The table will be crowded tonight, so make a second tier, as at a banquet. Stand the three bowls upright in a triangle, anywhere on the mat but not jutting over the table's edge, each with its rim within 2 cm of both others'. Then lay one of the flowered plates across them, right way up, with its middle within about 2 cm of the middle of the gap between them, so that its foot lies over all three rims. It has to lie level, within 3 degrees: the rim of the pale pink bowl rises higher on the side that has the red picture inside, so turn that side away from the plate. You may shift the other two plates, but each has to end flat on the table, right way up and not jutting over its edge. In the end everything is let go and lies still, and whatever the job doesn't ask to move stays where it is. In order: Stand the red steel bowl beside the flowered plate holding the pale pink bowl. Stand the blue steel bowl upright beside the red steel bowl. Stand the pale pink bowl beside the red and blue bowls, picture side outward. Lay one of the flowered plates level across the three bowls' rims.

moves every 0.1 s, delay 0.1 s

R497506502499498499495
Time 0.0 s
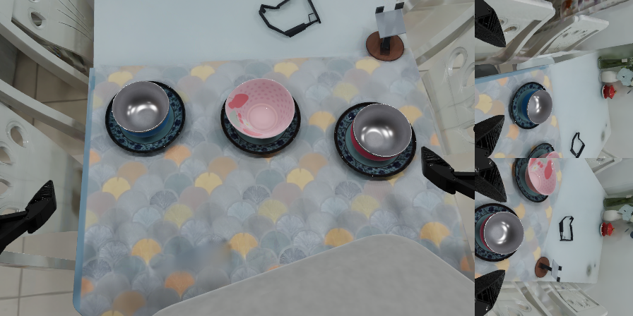C570 R582656324472557577593497536093e583649204 L414656307513557581599502483093e434649191

R493511503497495498495
R488520505495492496486
R484524507495490495488
R482529508494488494481e529492512
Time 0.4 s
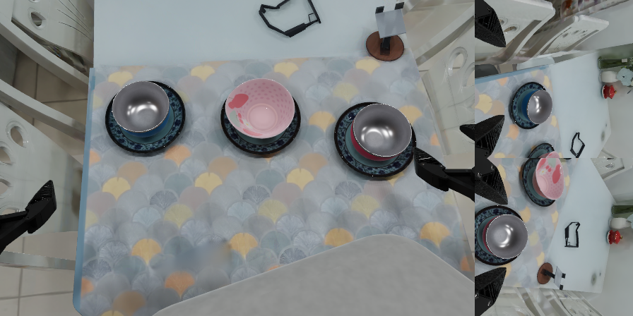C570 R579662325468561572590496543084e587648206 L414656307513557581599502483093e434649191

R482530508493488493486e531491517
R482530508493488493481
R481530509493488494486
R482528508494488494481
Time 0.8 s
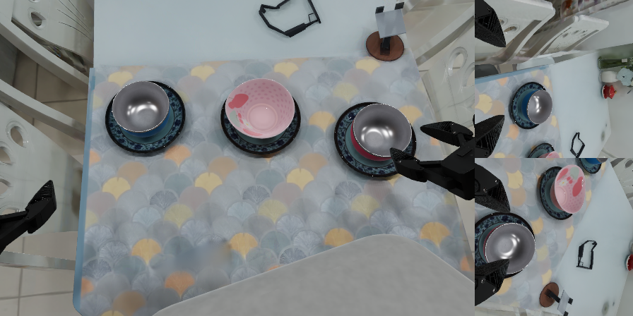C570 R572673328463570561581493558064e597646212 L414656307513557581599502483093e434649191

R484524507495489495486
R488519505496492496491
R491515505496494497487
R491513504497494497490
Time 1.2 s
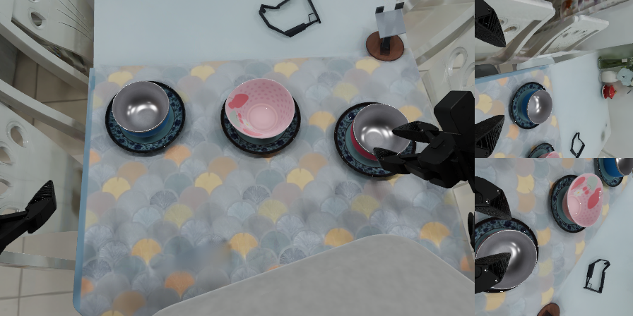C570 R567682331460577550572493569047e603644220 L414656307513557581599502483093e434649191

R493511504498495497492
R494510503498496498500
R495507502498497498500
R497504501
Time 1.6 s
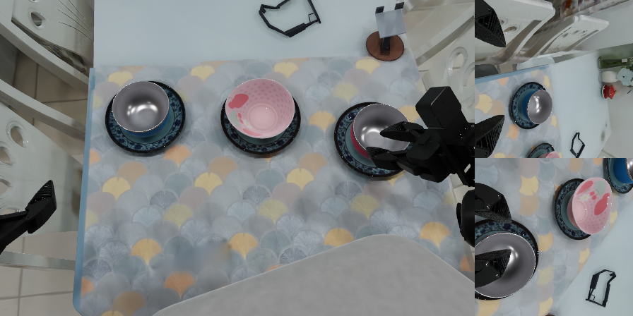C570 R564686332460580545568493573039e604643225 L414656307513557581599502483093e434649191

R497504501499498499500
R498505502
R497505502499498499500
R497505502499497499500
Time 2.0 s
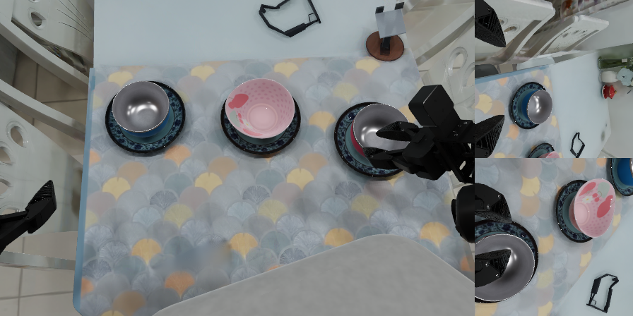C570 R563688333460581543566493575038e605642227 L414656307513557581599502483093e434649191

R497504502499497499500
R499503501
hold
hold
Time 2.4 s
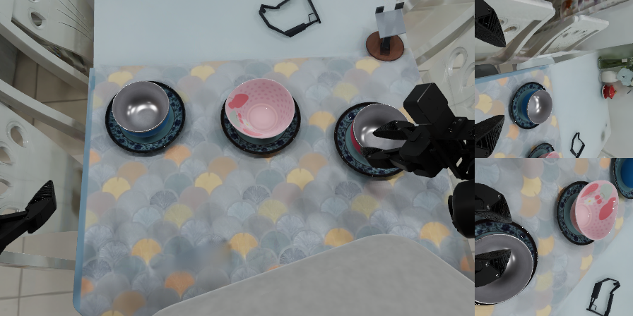C570 R562689333459581542564493576038e605642228 L414656307513557581599502483093e434649191

hold
R500507500500500500492
R500514500500500500492
R500520499499501500490
R500521498499500500493
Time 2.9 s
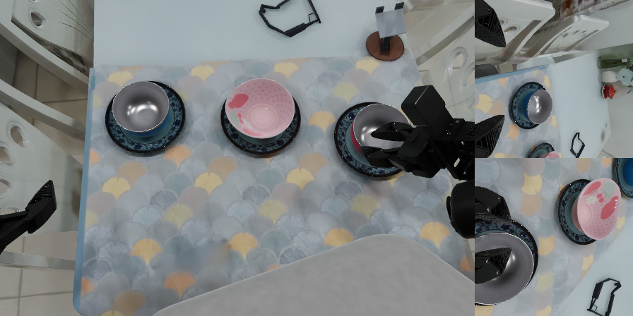C570 R563692334460581542564492576032e604642228 L414656307513557581599502483093e434649191

R499519499499500500492
R500518499499501500495
R499513499
R500510498
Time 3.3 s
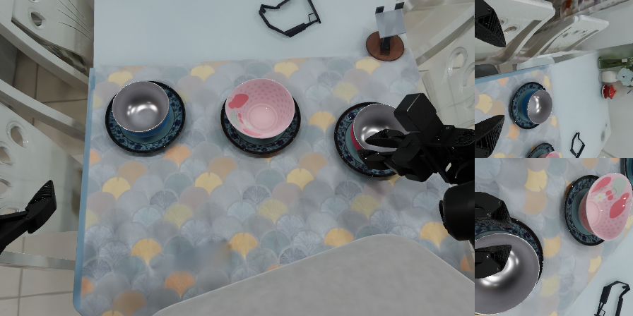C570 R563699334460582542564493576024e603644227 L414656307513557581599502483093e434649191

R500506498500500500476
R500504499500500500476
R500502499500500500484
hold
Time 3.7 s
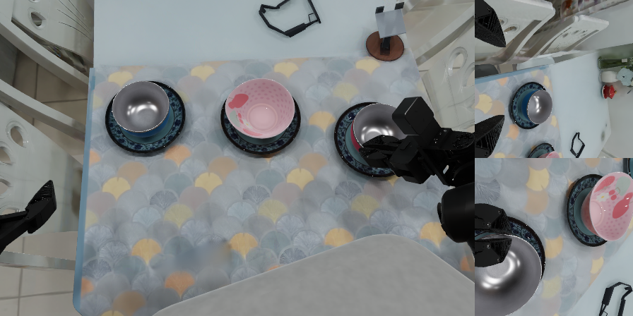C570 R563701334460582542564492576004e602644226 L414656307513557581599502483093e434649191

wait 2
R500493499
R500485499
R500479501
R500478504
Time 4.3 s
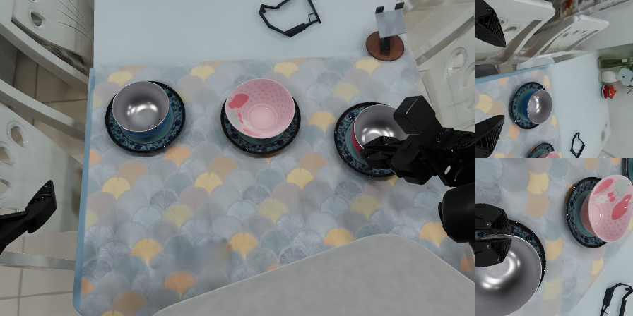C570 R562698333460582541564494576004e603643227 L414656307513557581599502483093e434649191

R501484505
R501492504
R501496503
R501496502
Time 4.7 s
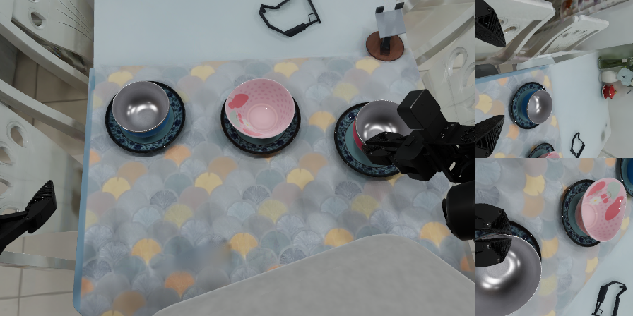C570 R562694333460582541564493576004e604643227 L414656307513557581599502483093e434649191

R501496502
R501497503
R501498502
R501498502
hold
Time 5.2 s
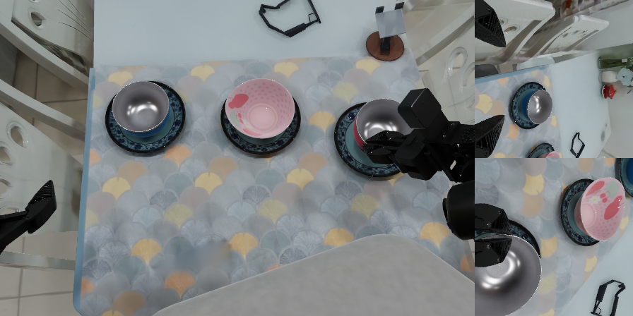C570 R562694333460582541564493576004e604643228 L414656307513557581599502483093e434649191

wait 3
R492498495500498500497
R484496491500496500497
R474495484499494500497
R470496481499493500497
R467496480500492500497
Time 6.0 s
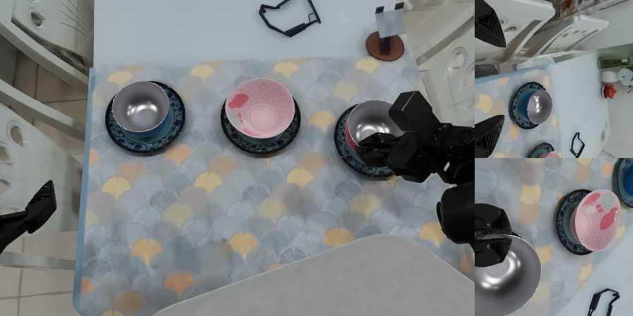C570 R556692330458582539560492580004e604643228 L414656307513557581599502483093e434649191

R467498480500492500497
R467501479499492500497
R467502479499492500497
R467503480500492501497
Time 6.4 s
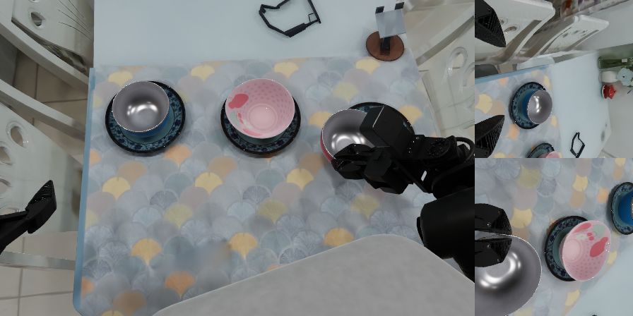C570 R544691323454582535551493585004e604643227 L414656307513557581599502483093e434649191

R468505481500493501497
R474514484500494500497
R478522486499495500497
R489525491
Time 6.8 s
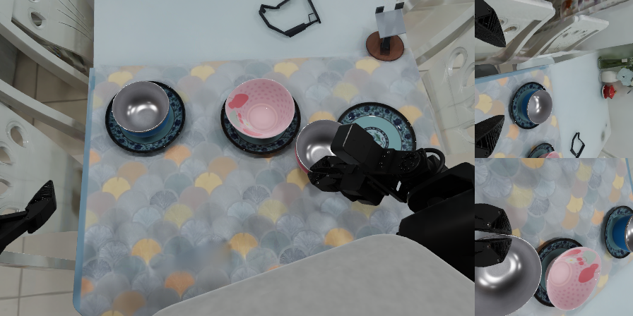C570 R533694318451581531543492590004e602644227 L414656307513557581599502483093e434649191

R495525494
R499517496
R499510495
R498505497500500500519
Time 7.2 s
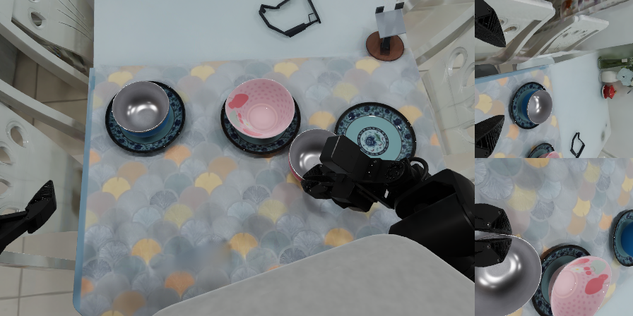C570 R531701317451582530542492590004e600645225 L414656307513557581599502483093e434649191

R498503498500500500519
R498502497499500500516
R498502497499500500507
R498502497
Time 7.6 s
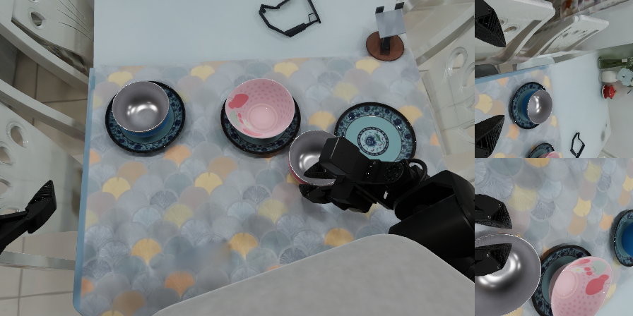C570 R531701316451582530542492590021e600645225 L414656307513557581599502483093e434649191

R498502498
R499501498
R500501498
R500493498
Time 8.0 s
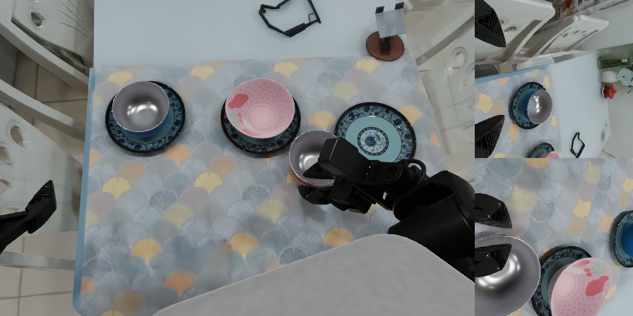C570 R531701316451582530542492590022e600645225 L414656307513557581599502483093e434649191

R499486498
R498476499
R499470500
R499473501
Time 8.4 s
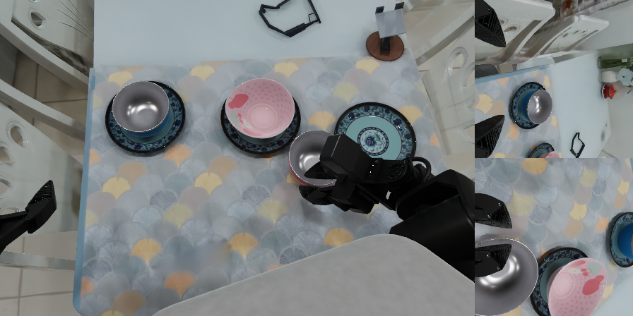C570 R531696315451582529543493590022e601645226 L414656307513557581599502483093e434649191

R499479501
R499489501
R499495501
hold
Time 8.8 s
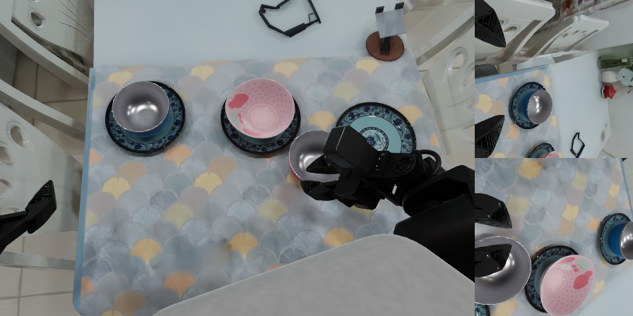C570 R530689315451582530542493590022e602644229 L414656307513557581599502483093e434649191

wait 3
R507495502501502501500 L505504505499503501500
R513491503502505502500 L510508510498505502500
R523486504503510504500 L517513516497508503490
R529482504503512505500 L522516519496511503490
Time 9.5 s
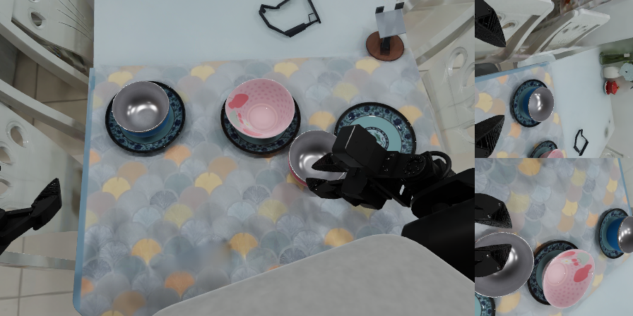C570 R534686316451580534547491588022e603644226 L417658309516559579598503478092e432649192

R522488503502508504500 L515511513497508502492
R522488504502509504500 L513510513498507502490
R526484504503511505500 L516512515498508502493
R528484505503511504500 L516513515497508502494
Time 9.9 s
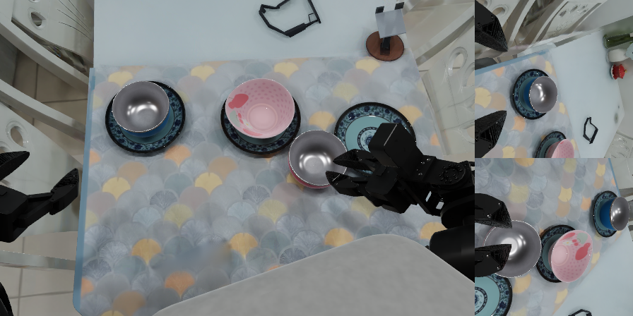C570 R541681317451577541556492582022e602644218 L422663314521562575595505469083e426648196

R529484505503512504500 L516513515497508502490
R531482505504513505500 L517513516497509503492
R528484504504512504500 L517512514497508503494
R529484504503512504500 L517512515497508503491
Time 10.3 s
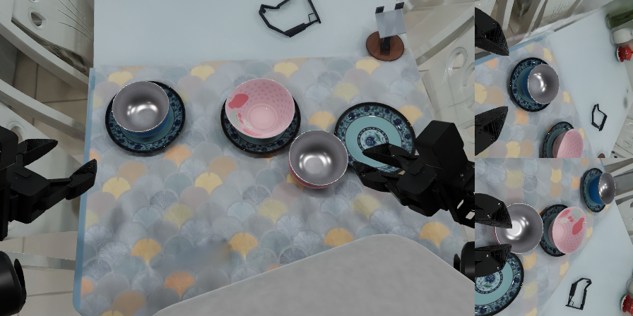C570 R554673319455570555571491570022e597645208 L430668321528567569590507457072e421647203

R531482505503512505500 L518514517497509502492
R529483505503511504500 L515513515497509502494
R529484505504511504500 L515513514497508503491
R530482505504512505500 L517513516497509503493
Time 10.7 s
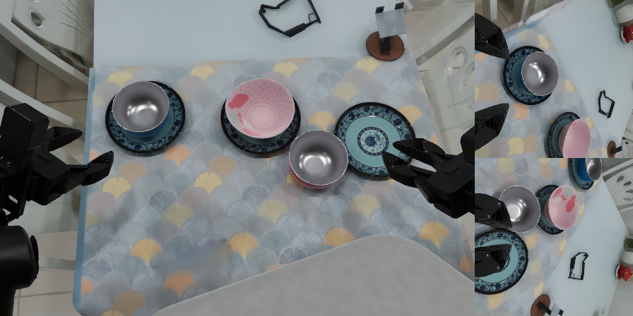C570 R565667321460565564581493558022e592646204 L436673327534570563584508446064e416646210

R529484504503511504500 L517512515497508502494
R528483504503511504500 L518514517496509503491
R529481506504512505500 L522517520496512504492
R524484505504510504500e496501500 L523518522496513504487
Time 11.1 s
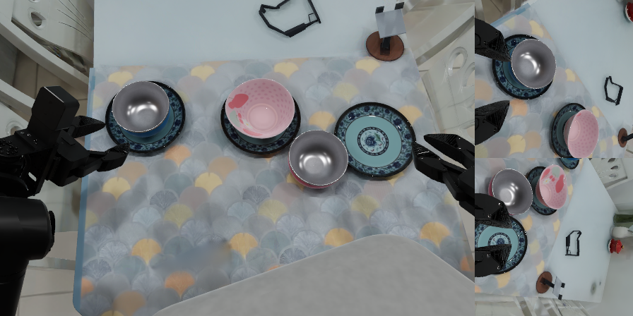C570 R576660323467560573590496544022e587647202 L443679333538574555576508436055e413644220

R517488503503507503500e502499500 L521517519496511503491
R512494501501504501500 L514512514497507502494
R506498500 L511510511498506502491
R502499500 L511509510498506502492
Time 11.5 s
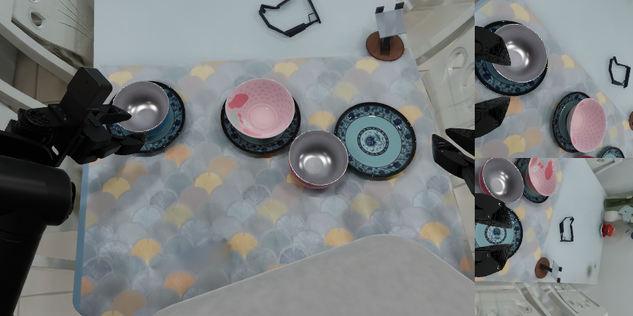C570 R582657324471557577593497536022e586648202 L450684340542578546567508426044e412641231

L510508509498505502494
L508507508498504502500
Re507497498 L507506507498504501500
Re509497498 L504503504
